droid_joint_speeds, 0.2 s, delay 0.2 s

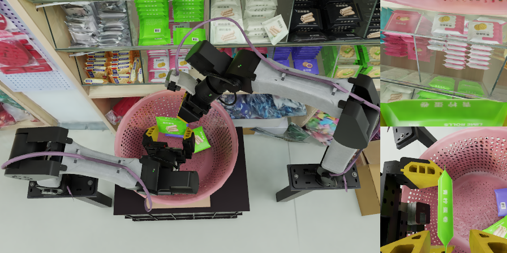R joints 60 103 88 -45 -30 -1, 153 23 198, -20 63 -75, 89 -21 -42, 30. L joints -96 103 57 -25 -73 100, 124 55 134, 94 -19 -29, 15 98 -15, 83. Camera -173 -3 979, 34 1 -94, -3 -100 -2

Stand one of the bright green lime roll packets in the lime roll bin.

[0.00, 0.00, 0.00, 0.00, 0.00, 0.00, 0.67, 0.00, 0.00, 0.00, -0.01, 0.00, -0.01, 0.15]
